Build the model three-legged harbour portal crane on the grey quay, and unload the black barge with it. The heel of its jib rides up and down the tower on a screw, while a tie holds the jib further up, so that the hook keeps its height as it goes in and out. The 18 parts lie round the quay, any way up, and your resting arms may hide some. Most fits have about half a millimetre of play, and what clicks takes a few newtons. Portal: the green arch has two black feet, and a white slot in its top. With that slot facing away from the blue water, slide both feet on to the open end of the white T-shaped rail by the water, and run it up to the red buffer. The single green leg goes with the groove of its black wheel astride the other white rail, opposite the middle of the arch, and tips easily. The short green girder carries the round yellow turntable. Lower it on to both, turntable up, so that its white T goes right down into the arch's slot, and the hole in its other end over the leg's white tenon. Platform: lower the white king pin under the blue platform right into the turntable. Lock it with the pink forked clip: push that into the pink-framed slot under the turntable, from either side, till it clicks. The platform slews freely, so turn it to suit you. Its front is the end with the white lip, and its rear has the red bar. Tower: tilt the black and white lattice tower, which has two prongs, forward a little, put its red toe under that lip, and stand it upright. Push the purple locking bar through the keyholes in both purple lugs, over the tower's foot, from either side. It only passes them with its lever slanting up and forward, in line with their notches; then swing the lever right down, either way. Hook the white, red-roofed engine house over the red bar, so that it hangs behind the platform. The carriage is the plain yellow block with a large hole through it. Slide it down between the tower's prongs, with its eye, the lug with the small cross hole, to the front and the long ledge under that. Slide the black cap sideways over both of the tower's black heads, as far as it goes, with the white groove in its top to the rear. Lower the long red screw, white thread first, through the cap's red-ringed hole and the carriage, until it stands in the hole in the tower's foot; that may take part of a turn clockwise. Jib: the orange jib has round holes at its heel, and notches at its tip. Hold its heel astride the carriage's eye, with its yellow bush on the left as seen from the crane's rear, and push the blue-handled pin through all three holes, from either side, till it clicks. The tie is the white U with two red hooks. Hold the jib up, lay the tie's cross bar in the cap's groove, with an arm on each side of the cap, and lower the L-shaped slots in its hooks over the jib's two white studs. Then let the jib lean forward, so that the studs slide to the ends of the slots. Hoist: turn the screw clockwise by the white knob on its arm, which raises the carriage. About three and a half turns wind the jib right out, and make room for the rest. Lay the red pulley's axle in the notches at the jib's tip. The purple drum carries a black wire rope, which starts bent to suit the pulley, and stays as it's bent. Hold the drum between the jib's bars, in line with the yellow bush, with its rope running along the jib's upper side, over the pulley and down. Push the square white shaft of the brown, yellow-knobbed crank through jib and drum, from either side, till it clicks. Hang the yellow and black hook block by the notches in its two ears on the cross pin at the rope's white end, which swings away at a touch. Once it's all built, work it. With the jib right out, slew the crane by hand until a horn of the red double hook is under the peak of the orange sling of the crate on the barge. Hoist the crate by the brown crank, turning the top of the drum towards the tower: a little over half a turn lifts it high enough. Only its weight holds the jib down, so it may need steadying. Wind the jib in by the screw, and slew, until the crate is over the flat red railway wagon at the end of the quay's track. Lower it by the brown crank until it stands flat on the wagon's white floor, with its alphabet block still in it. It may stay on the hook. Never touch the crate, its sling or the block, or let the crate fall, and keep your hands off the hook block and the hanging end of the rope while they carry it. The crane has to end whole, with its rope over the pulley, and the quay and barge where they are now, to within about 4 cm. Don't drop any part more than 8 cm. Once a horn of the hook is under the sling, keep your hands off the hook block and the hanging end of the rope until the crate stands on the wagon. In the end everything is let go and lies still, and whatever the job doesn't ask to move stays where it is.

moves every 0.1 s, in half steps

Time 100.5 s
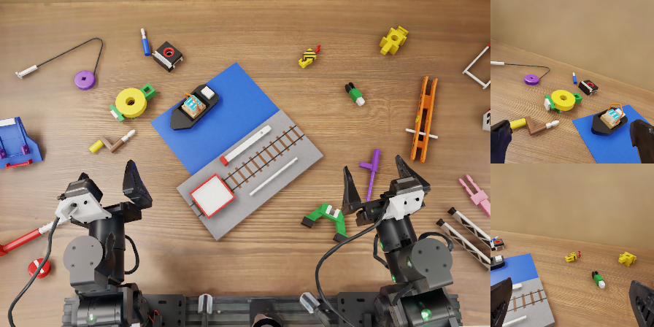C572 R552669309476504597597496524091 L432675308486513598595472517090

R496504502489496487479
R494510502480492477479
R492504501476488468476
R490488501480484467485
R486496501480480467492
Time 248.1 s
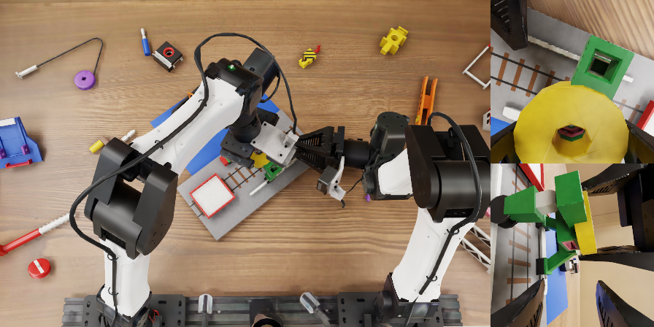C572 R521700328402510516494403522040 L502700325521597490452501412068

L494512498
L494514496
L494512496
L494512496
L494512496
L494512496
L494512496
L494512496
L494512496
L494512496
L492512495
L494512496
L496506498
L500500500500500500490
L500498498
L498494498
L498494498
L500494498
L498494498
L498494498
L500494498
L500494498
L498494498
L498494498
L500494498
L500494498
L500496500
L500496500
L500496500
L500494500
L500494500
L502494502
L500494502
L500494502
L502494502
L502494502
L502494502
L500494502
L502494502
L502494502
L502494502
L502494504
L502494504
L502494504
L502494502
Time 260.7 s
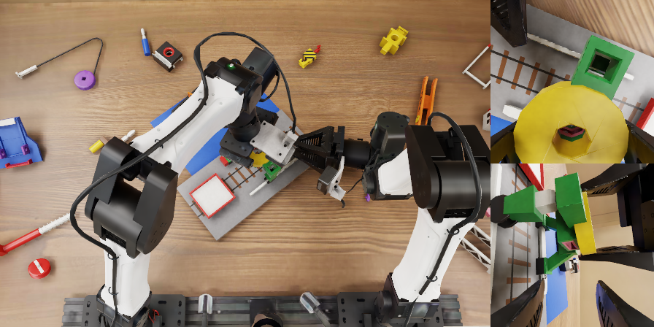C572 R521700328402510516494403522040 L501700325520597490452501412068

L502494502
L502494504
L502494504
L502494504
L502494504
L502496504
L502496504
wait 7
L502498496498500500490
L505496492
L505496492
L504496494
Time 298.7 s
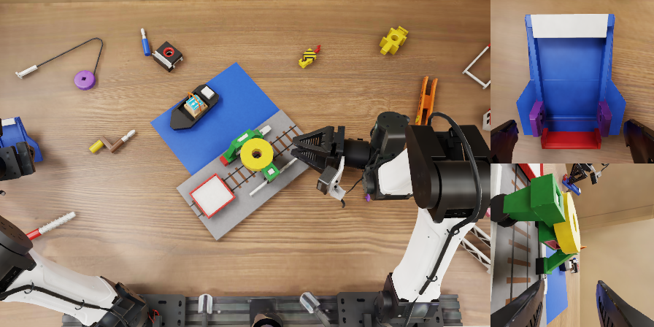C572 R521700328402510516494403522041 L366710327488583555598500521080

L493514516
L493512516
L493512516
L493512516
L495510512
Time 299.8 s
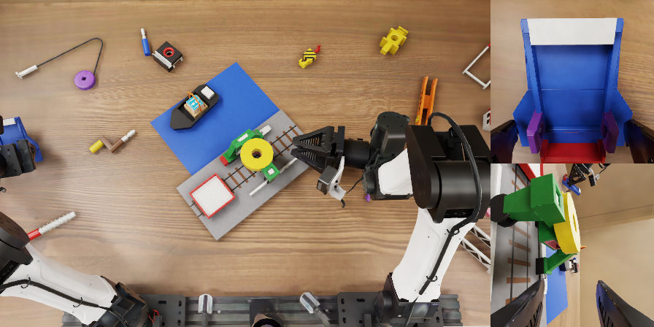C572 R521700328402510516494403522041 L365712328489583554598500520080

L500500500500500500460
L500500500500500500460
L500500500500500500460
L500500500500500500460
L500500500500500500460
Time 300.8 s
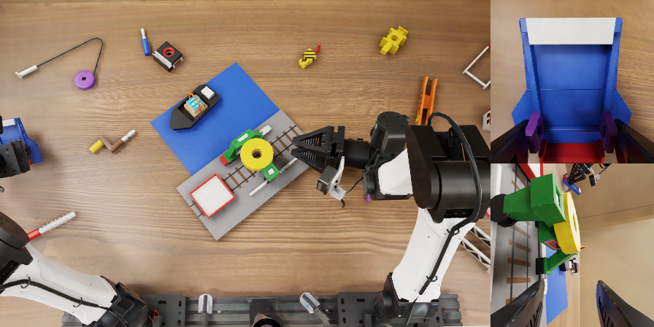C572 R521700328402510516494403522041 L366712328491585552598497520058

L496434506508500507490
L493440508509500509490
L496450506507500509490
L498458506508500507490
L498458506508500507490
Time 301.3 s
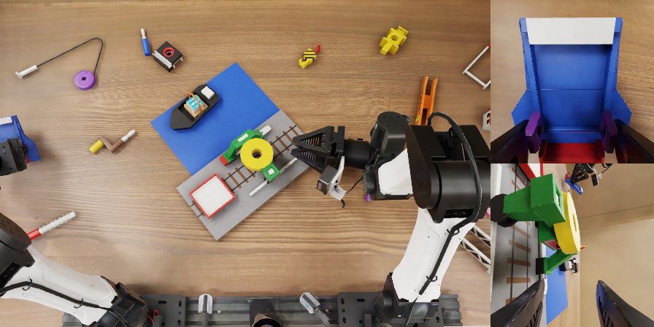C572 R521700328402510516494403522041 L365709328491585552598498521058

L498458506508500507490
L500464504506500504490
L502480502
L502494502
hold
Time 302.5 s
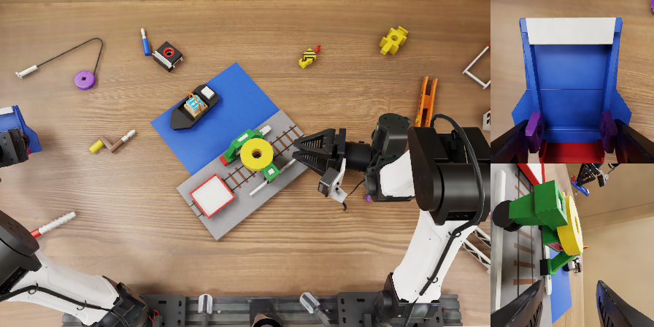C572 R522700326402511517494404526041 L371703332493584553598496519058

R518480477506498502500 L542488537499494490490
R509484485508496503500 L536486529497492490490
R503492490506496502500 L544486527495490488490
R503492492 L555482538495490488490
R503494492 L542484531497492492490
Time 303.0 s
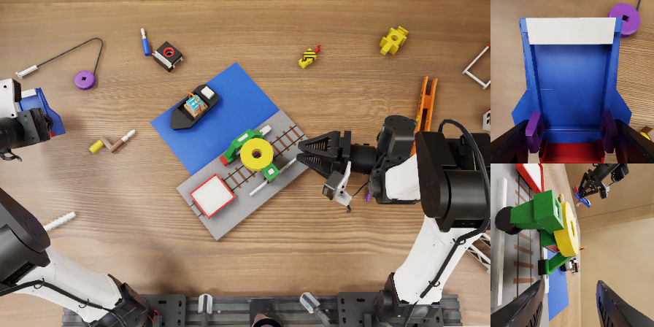C572 R524698325402510516494403524041 L383700341501586551597487520058

R503494492 L542482525495490492490
R502494494 L546482523493488491490
R500494498 L558478528493488491490
R500496500 L542480523496490494490
L541478519496490494490
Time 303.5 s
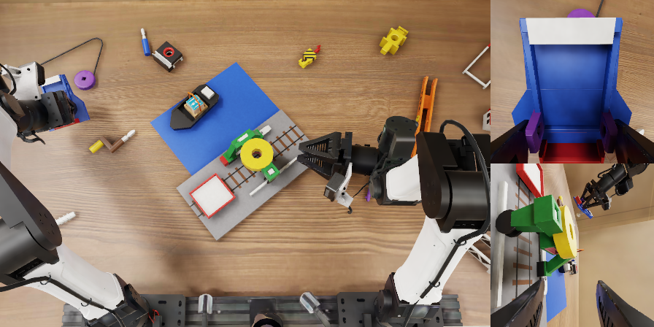C572 R524698324402509516495403522041 L396698347508588547595480523058

L547478517494488494490
L561476520492488493490
L545478517494492496490
L543478515494490496490
L547478511494488496490
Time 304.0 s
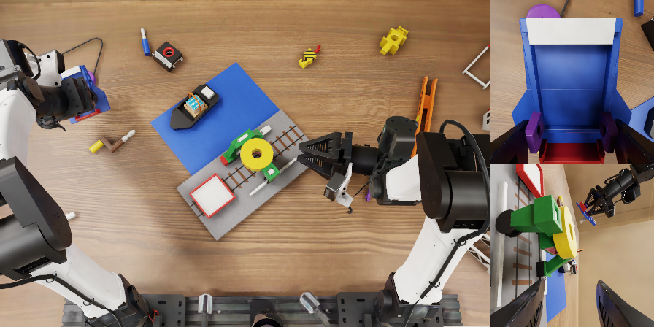C572 R524698324402509516495403522041 L408695351512590543593475526058

L561478512492488495490
L547480509494490498490
L545478509494488498490
L548476505492488497490
L562474504492488495490
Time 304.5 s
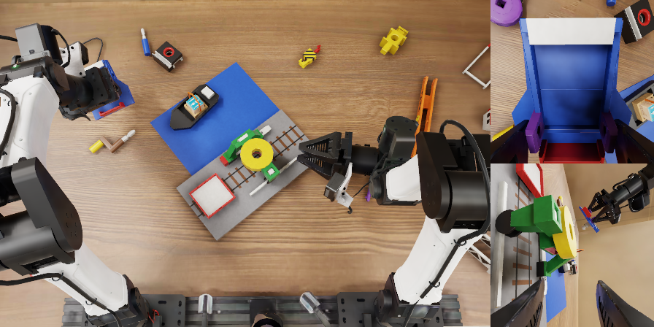C572 R524698324402509516495403522041 L423692353517591537591471531058

L544478505496490498490
L544478501494488500490
L550478498492488499490
L564474497492488499490
L544478499496490500490
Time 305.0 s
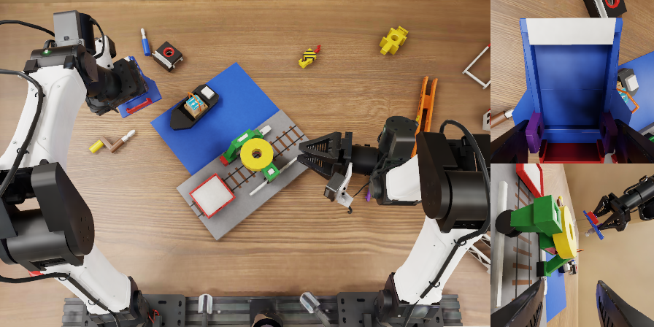C572 R524698324402509516495403522041 L438688353520593532589469534058

L540478495494488500490
L547478491492486501490
L561476488492486501490
L547480493496490502490
L541478489496488502490
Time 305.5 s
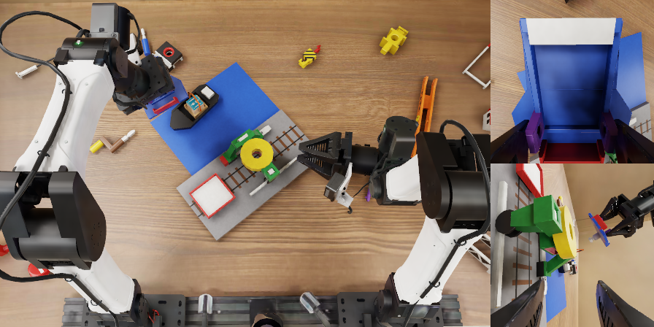C572 R524698324402509516495403522041 L451684351522594527587469539058

L545476485494486502490
L558472480492486501490
L543478487496490502490
L539478485496488504490
L542478477494486504490
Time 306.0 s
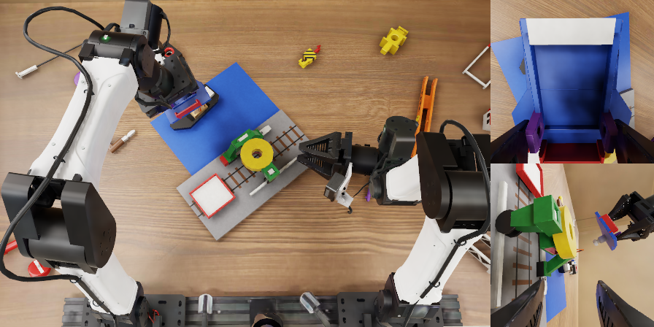C572 R524698324402509516495403522041 L464681346523595521585470544058

L554474472492486503490
L539478481496490504490
L536478478498488506490
L538478471496486506490
L551474463494486506490
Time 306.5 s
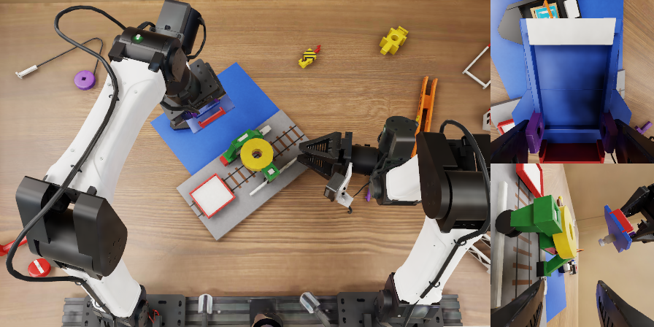C572 R524698324402509516495403522041 L477676339522596515583473549058

L536478476498488506490
L532486474497488508490
L532492466495490512490
L545494455493492514490
L530494472497492510490
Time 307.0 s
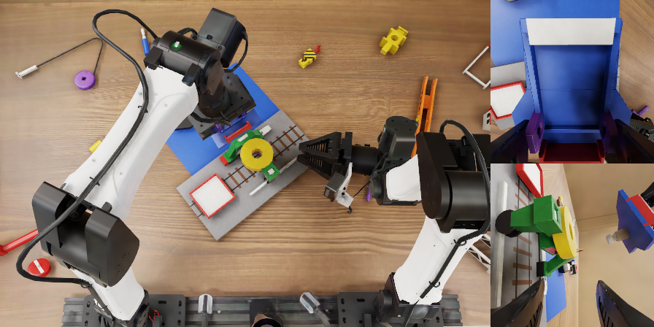C572 R524698324402509516495403522041 L489673331520597510583477551058

L528512476495496514490
L530528472491500519490
L536538468488502523490
L530544478488502521490
L517554483488502521490
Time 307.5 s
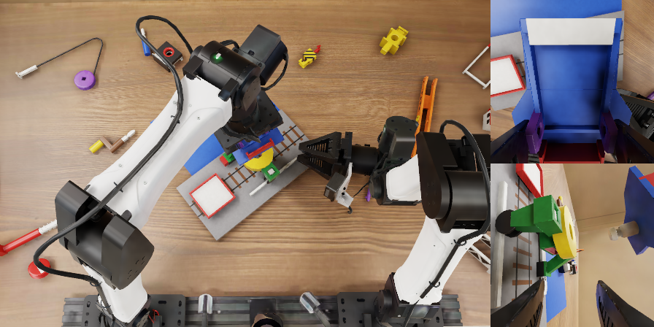C572 R524698324402509516495403522041 L499674323516599504586484549058

L509552489490502523490
L509548487490504521490
L507548488492504522490
L503544492495502520490
L498540496495500520490
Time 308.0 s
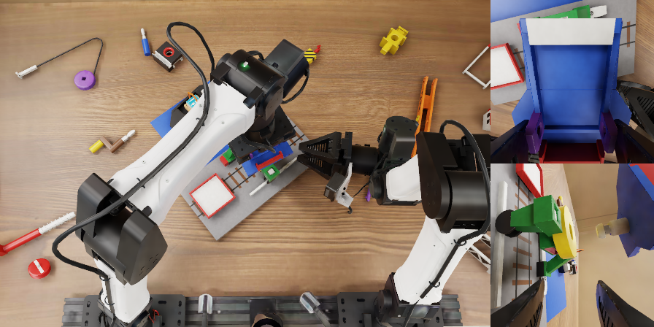C572 R524698324402509516495403522041 L503678319510599499588491546058

L496538498495500518490
L496538500495502518490
L496538500497502518490
L498538498497502518490
L494536502497502516490
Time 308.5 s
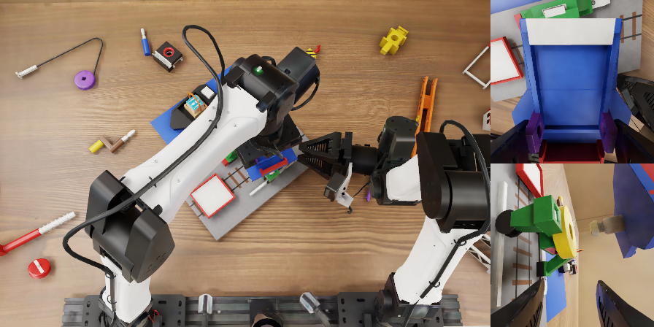C572 R524698324402509516495403522041 L505680317507600497589495545058

L490532505497500516490
L485530507497500514490
L485528507499500514490
L485530507499500514490
L485530507499500514490
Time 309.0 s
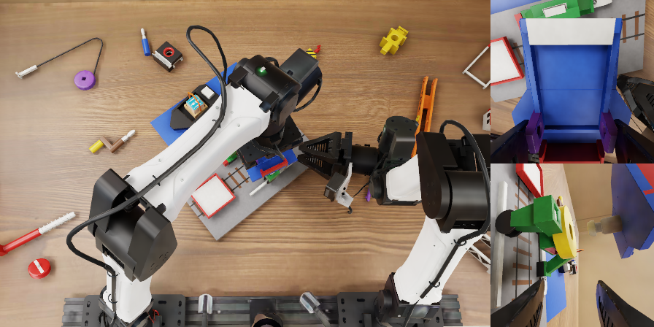C572 R524698324402509516495403522041 L505681317505600497589497545058

L488526505497500512490
L490518503497500508490
L492510501
L496502500
L496502500
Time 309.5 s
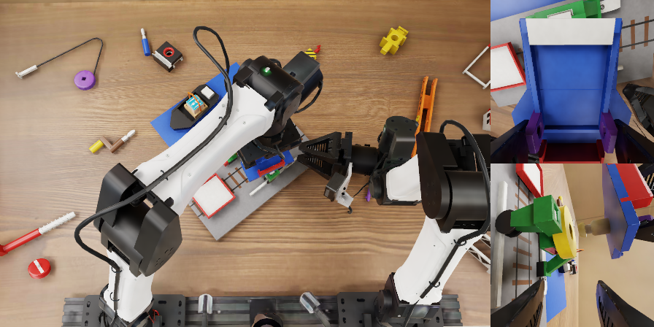C572 R524698324402509516495403522041 L504684318501600497590500545058

hold
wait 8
L500508498502500500490
L502514500
L500514502504500500490
L504504506
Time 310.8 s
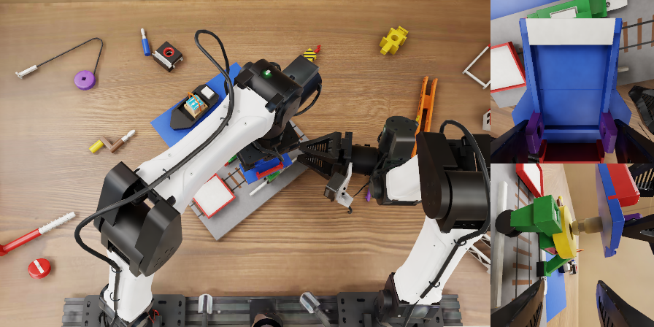C572 R524698324402509516495403522041 L503686317500600496590502545058

L502500504
L502496504
L502494504
L502494504
L502494504
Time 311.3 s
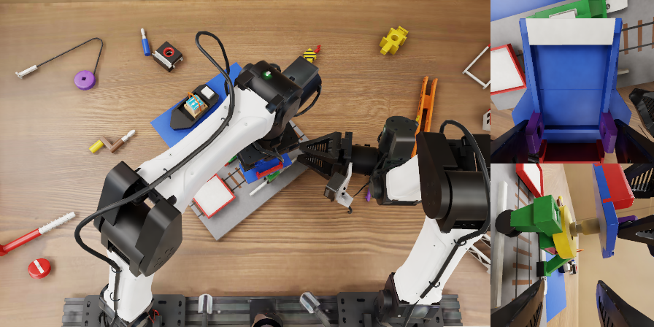C572 R524698324402509516495403522041 L503687318500600496590502545058

L502492502
L502492500
L502492500
L502492498
L500492500
L500492500
L500492500
L500496500
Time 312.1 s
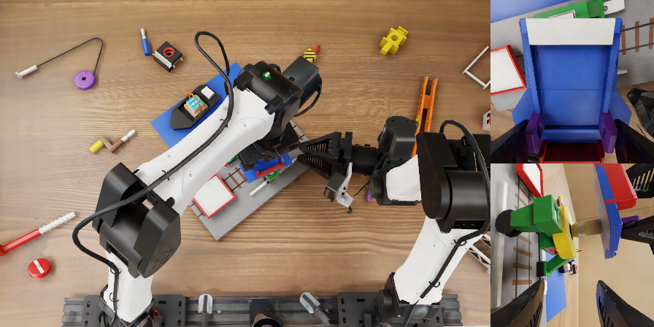C572 R524698324402509516495403522041 L504686318500600498590501544058

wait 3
L502498498498500500490
L502498496496500500490
L502498496
L504498498
L504498498
L504498498
L504498498
L504498498
L506498500
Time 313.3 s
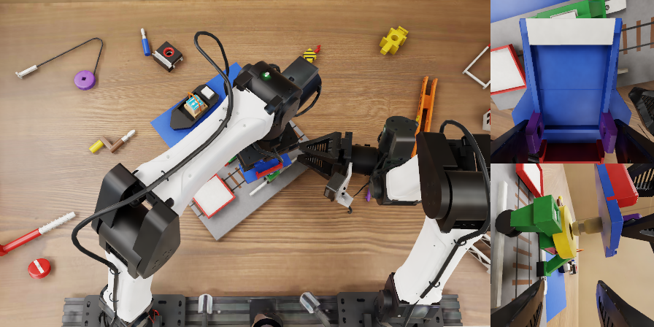C572 R524698324402509516495403522041 L503686317500600497590501544058

L506498502
L506500502
hold
L502504500
L500506500
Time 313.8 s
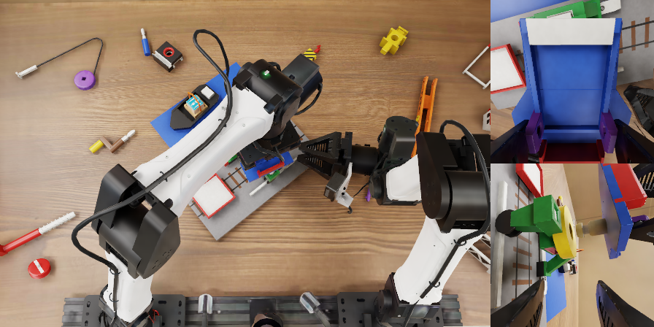C572 R524698324402509516495403522041 L504685318501600498590500544058

L500506500
L500510502
L500512504502500502490
L500516504
L498518502
L500522500
L496526498
L494526496
L492524493496500506490
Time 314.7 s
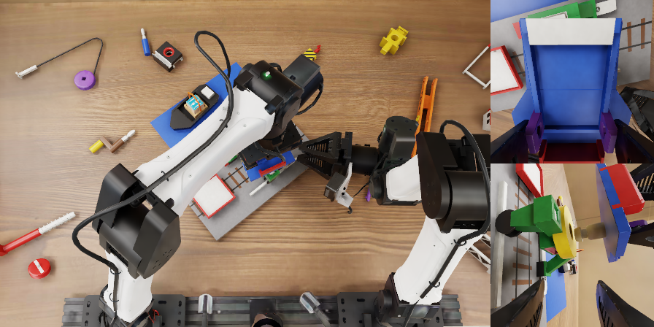C572 R524698324402509516495403522041 L505685318502600499590499544058

L492522493496500506490
L492522493
L492520493
L492520493
L494518496
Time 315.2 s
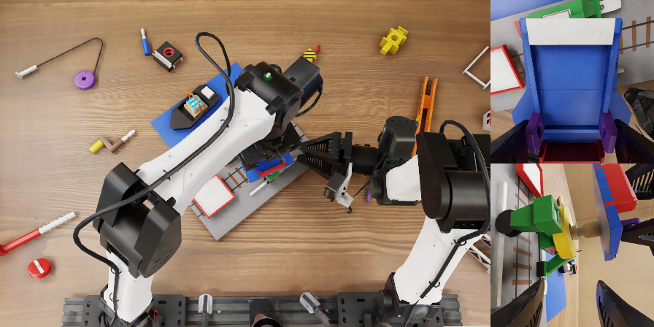C572 R524698324402509516495403522041 L504687318501600497590500544058

L496512498
L498506500
hold
hold
hold
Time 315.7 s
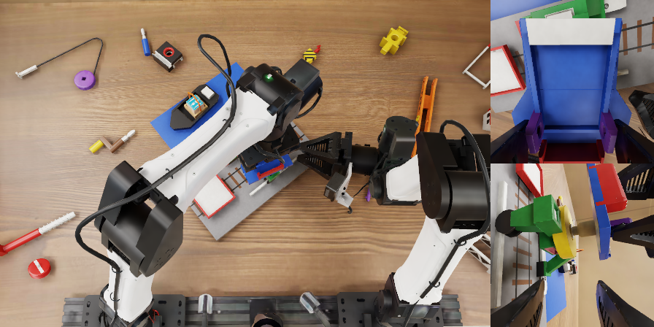C572 R524698324402509516495403522041 L504688318500600497590501544058

hold
L498510500
L498520500
L498524500
L500522500502500498490
L500516500
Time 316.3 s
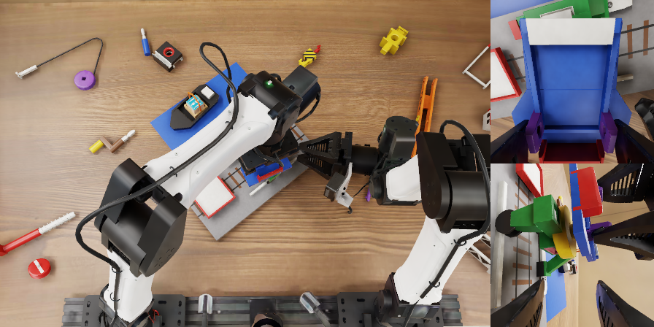C572 R524698324402509516495403522041 L504693318500600497590501544058

L498510498
L500506500
L500506500
L500506500
L500506500
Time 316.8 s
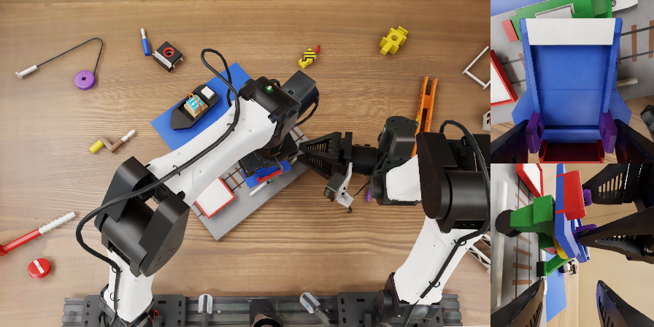C572 R524698324402509516495403522041 L504696318500600498590501544058

L500504498
L498504498
L498504498
hold
L498504498
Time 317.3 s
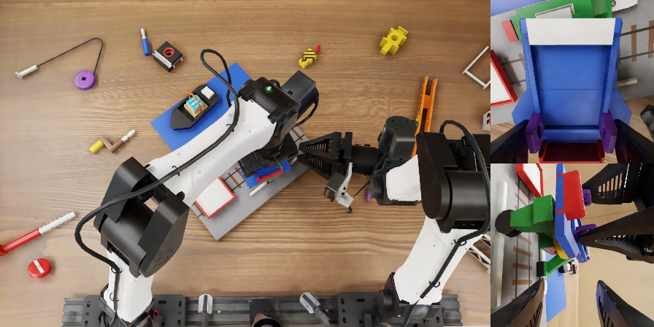C572 R524698324402509516495403522041 L504696318500600498590501544058

hold
hold
hold
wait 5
L500502498500500500514
L500500500500500500510
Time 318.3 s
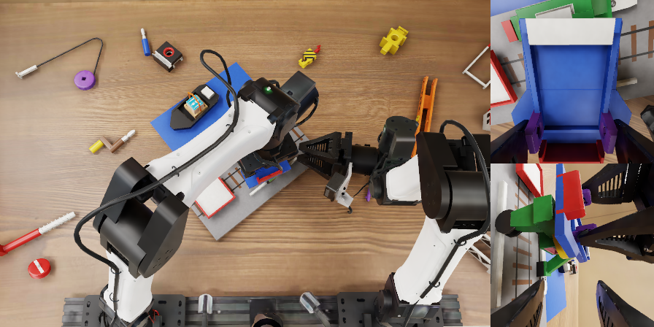C572 R524698324402509516495403522041 L504696317500600498590500544064

L500500500500500500508
L500496502
L500496502
L500496502
L500496502
L500496502
L500496502
L500496502
L502496502
L502496502
L502496502
L502496502
L502496502
R520500523490512497500 L500484502
R541500545480524495500 L498472502
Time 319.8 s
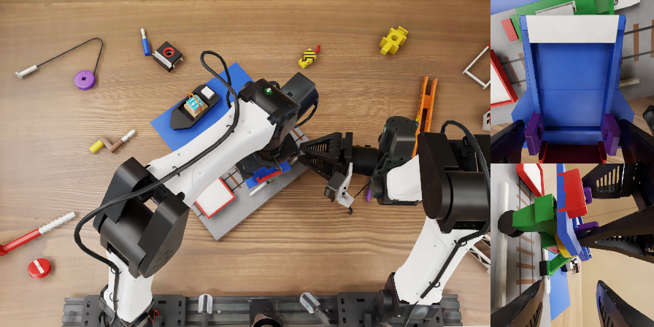C572 R525699324402510518495404528041 L504696317500600498590501544068

R541496549486524495500 L500472504
R548490560490528493505 L502452504
R554494560482530493505 L500432502
R547494551486526495500 L504438506
R552490554488528493500 L507458509506500496500
